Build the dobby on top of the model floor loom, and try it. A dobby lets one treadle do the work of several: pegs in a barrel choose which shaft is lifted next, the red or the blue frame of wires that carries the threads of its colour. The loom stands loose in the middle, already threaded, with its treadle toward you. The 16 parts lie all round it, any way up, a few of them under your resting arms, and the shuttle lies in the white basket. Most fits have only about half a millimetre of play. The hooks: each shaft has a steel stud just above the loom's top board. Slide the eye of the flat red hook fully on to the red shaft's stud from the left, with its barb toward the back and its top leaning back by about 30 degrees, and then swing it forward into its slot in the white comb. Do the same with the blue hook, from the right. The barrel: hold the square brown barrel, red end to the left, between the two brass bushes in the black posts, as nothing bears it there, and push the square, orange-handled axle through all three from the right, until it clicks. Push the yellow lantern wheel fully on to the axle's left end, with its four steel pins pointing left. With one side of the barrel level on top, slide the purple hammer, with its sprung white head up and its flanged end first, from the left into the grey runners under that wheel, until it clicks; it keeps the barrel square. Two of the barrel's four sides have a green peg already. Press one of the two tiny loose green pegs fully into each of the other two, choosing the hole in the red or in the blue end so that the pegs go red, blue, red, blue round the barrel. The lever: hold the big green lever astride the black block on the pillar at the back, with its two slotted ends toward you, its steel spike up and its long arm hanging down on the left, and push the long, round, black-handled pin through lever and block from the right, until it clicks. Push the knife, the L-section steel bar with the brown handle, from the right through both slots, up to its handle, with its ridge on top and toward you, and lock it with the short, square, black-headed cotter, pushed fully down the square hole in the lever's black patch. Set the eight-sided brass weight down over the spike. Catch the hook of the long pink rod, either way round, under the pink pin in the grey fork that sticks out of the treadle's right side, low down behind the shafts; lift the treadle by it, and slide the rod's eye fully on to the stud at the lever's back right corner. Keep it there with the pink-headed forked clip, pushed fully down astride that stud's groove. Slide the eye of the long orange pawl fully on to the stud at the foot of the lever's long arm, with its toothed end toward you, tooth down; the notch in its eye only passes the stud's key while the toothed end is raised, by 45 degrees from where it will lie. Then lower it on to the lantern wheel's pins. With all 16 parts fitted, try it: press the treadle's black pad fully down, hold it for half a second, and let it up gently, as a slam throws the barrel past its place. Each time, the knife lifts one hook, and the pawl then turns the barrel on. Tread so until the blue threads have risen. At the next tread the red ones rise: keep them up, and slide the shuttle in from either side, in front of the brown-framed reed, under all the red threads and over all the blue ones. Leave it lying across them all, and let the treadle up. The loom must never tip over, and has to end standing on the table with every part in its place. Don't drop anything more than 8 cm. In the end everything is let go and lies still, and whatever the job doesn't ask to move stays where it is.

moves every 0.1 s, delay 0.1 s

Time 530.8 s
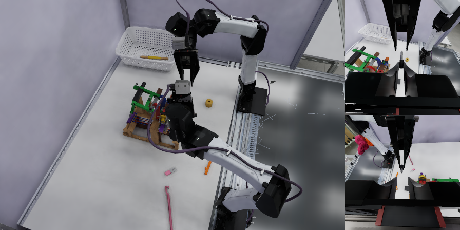C555 R512676406491529405402516514029 L512679397514506599598484487011

R502501499499497498500
R501501498498497498500
R501501498498498499500
hold
hold
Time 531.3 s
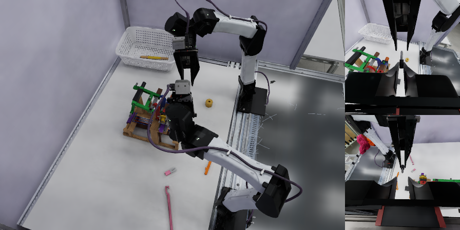C555 R512676405493529405402517513029 L512679397514506599598484487011

hold
hold
hold
hold
hold
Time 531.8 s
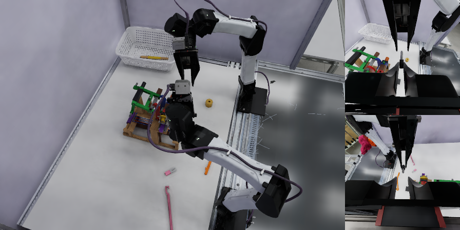C555 R513676405494528404402518512029 L512679397514506599598484487011

R499498501
R500498501
R500498501
R501498500
hold
R501498500 L494503486498499497490
L489506472497497494490
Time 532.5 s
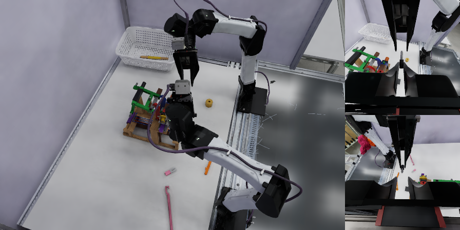C555 R512676405493528404402517512029 L512679397514506599598484487011

R501498500 L491505474497498494490
L493502480496497490490
L497499490495498485490
L494498495493495480490
L489495498493493478490
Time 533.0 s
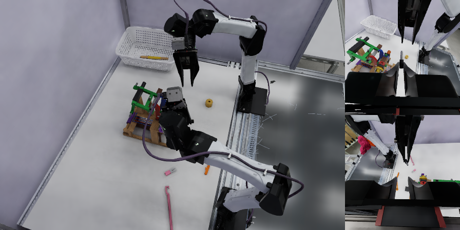C555 R512676405493528404402517512029 L508680390508510599596472495011

L486500502491491475490
L483504504490490473490
L483505504490488472490
L484504505490488473490
L486504505491488473490
